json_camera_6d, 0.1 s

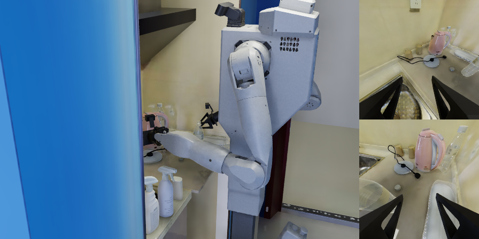R 130 31 2287, -87 44 21, 6 -34 94, 73. L -160 86 1852, -41 7 91, 90 -15 42, 65. Camera 984, 0 -94 -34
{"right": {"position": [0.130, 0.031, 2.287], "rotation": [-0.488, -0.830, -0.269, 0.056, -0.337, 0.940], "gripper": 0.073}, "left": {"position": [-0.160, 0.086, 1.852], "rotation": [-0.166, -0.986, 0.006, 0.897, -0.148, 0.416], "gripper": 0.065}}

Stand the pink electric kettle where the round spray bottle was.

{"right": {"position": [0.128, 0.028, 2.291], "rotation": [-0.494, -0.827, -0.267, 0.057, -0.338, 0.940], "gripper": 0.073}, "left": {"position": [-0.162, 0.085, 1.844], "rotation": [-0.172, -0.985, -0.003, 0.893, -0.157, 0.422], "gripper": 0.070}}
